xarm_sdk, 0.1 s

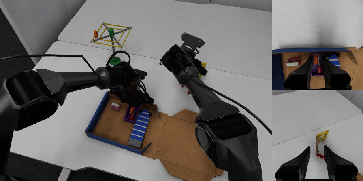R 569 -130 142, 65 -29 -70, -40 -92 0, 36. L 396 51 51, 22 -3 -98, -9 -100 1, 22. Camera 5 -61 689, 57 15 -81, 25 -97 0
right.set_servo_cartesian([569.1, -130.2, 141.6, -179.9, -45.6, -23.7])
right.set_gripper_position(302)
left.set_servo_cartesian([396.3, 50.6, 50.9, 179.5, -12.5, -5.0])
left.set_gripper_position(190)

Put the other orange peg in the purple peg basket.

right.set_servo_cartesian([569.1, -130.2, 141.6, -179.7, -45.7, -23.8])
right.set_gripper_position(299)
left.set_servo_cartesian([398.6, 60.5, 103.0, 180.1, -13.7, -5.1])
